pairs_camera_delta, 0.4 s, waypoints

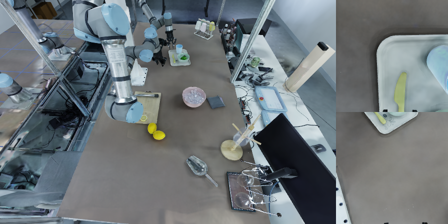R -62 -385 1174, 14 30 94, 89 37 -25, 44. L 38 -721 1633, 14 79 60, 99 -15 -3, 34. Camera 1008, 1 -58 -81

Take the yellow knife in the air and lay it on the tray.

R: position x=+0 y=+0 z=+0 rotation rx=-0.1 ry=+0.0 rz=-0.1 grip=+1 | L: position x=-36 y=-92 z=-20 grip=-1
